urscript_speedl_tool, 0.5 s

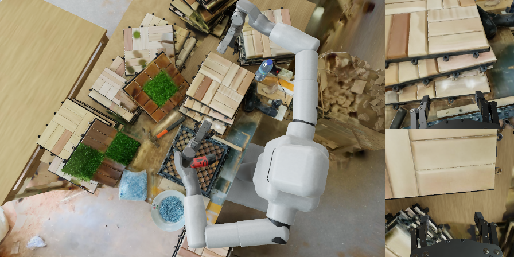R 190 1294 651, -11 98 -17, -86 -1 51, 72. L 68 1301 225, 38 65 66, 86 1 -51, 72. Camera 1470, 0 99 16, 100 0 0

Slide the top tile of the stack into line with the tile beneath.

speedl(in_tool([-0.019, -0.014, 0.006, 0.02, -0.02, -0.04]), a=5) # right
rq_move(0) # right
speedl(in_tool([0.009, -0.005, 0.009, 0.03, 0.05, -0.05]), a=5) # left
rq_move(0) # left
